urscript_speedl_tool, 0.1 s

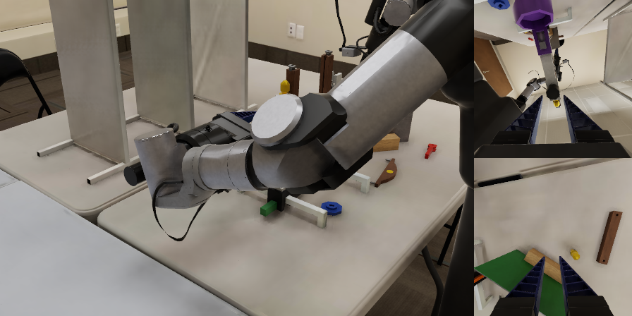R 351 533 1407, -27 94 18, 71 7 70, 30. L 62 405 968, 64 5 77, -75 -18 63, 45. Camera 640, 0 45 89, 100 0 0

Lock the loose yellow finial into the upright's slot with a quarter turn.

speedl(in_tool([-0.066, 0.160, 0.038, -0.33, 0.00, 0.36]), a=5) # right
rq_move(179) # right
speedl(in_tool([0.000, 0.000, 0.000, 0.00, 0.00, 0.00]), a=5) # left
rq_move(145) # left
